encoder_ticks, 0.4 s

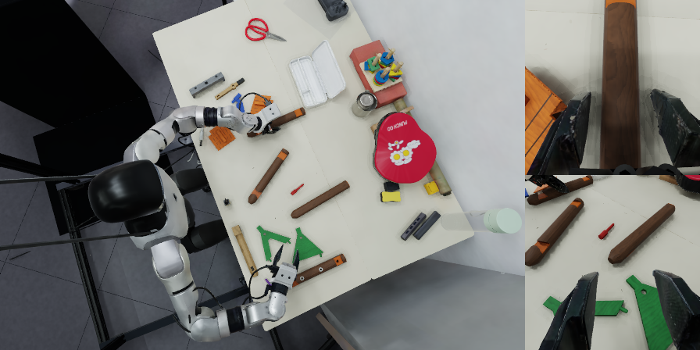R joints -3 -71 3 11 55 0 57, 294 -249 122, 59 71 -38, 77 -64 -1, 43. L joints -53 41 -37 26 -79 39 32, 428 183 21, 71 2 -71, 5 -100 3, 49. Camera 240 -160 1040, 7 17 -98, 93 -37 0
2014,1235,2081,2171,2671,2046,2702,43,1448,2516,1627,2343,1146,2491,2410,49

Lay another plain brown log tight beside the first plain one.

2014,1235,2081,2171,2671,2046,2702,44,1446,2510,1617,2360,1162,2481,2396,17
